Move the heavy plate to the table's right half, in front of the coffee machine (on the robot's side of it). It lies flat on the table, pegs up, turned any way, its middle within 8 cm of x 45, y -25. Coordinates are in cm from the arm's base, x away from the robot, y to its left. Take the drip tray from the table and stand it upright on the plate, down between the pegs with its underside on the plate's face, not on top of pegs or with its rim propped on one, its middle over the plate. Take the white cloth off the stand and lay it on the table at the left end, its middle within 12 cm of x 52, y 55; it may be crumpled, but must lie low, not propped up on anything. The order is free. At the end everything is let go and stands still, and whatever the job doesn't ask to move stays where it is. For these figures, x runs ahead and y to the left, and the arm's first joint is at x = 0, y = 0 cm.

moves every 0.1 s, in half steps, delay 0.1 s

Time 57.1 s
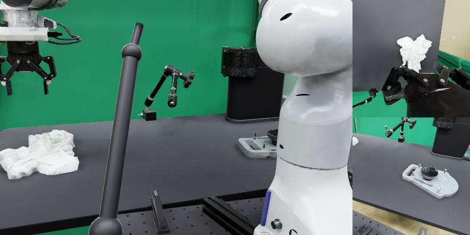C515 R401546462500600500402500478083e509451418

R496500501
hold
hold
hold
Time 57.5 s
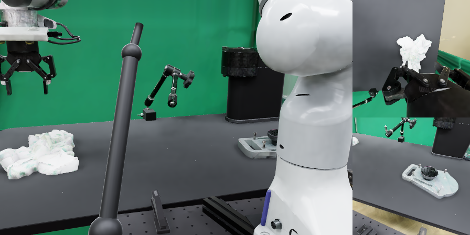C515 R401546462500600500402500478083e509451418

done
